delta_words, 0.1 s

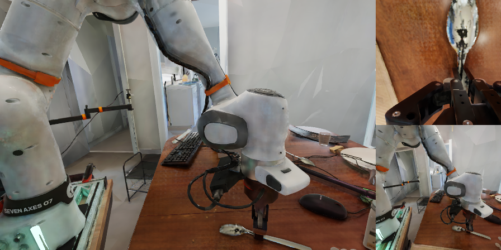R 147 390 360, -1 100 0, 36 0 93, 10. Camera 407, -2 28 96, 100 7 0

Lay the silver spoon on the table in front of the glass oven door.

R left 1 up 12 away 1 close 10
